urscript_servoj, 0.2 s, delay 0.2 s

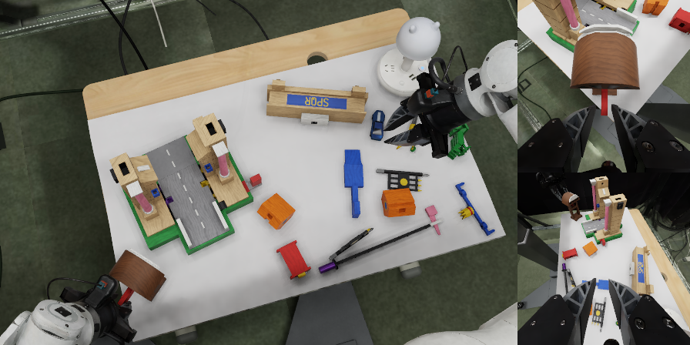R joints -22 -14 4 -71 37 -9 70, 402 -372 274, 10 59 -80, 99 -17 0, 19. L joints 96 -28 -51 -116 -36 46 -2, 267 186 111, 26 -28 -92, -73 -68 0, 25. Camera 83 -37 1230, 31 -8 -95, -26 -96 0
servoj([-0.3918, -0.2484, 0.0774, -1.2389, 0.6416, -0.1514, 1.2288]) # right
rq_move(193) # right
servoj([1.6834, -0.4964, -0.8961, -2.0297, -0.6345, 0.8012, -0.0430]) # left
rq_move(175) # left

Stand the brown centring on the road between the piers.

rq_move(191) # right
servoj([1.6190, -0.5190, -0.8149, -1.9824, -0.6417, 0.7782, -0.0246]) # left
rq_move(177) # left
